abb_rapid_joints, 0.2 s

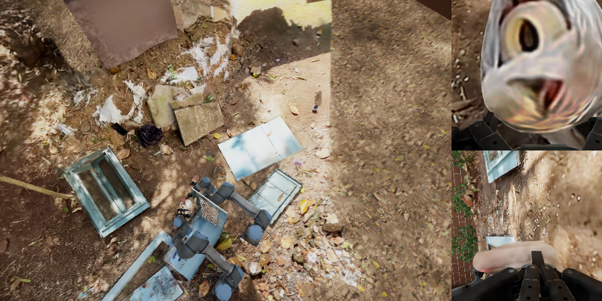R joints -96 -176 -66 3 152 33, 766 -219 102, 32 86 -40, -14 -38 -92, 0. L joints -99 -157 -85 -14 72 49, 699 -74 80, 20 -35 -92, -87 -49 0, 87. Camera 129 15 2518, 22 -35 -91, -85 -53 0
T_ROB_R: MoveAbsJ [-95.6,-176.1,-65.5,2.7,152.0,33.5], vmax, fine, tool0;
T_ROB_R: g_MoveTo 0.0;
T_ROB_L: MoveAbsJ [-98.6,-156.5,-84.6,-13.8,71.5,48.6], vmax, fine, tool0;
T_ROB_L: g_MoveTo 87.1;

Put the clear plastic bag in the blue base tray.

T_ROB_R: MoveAbsJ [-95.2,-176.1,-65.3,3.7,153.9,34.4], vmax, fine, tool0;
T_ROB_L: MoveAbsJ [-98.6,-154.5,-87.8,-11.6,72.1,45.8], vmax, fine, tool0;
T_ROB_L: g_MoveTo 87.6;
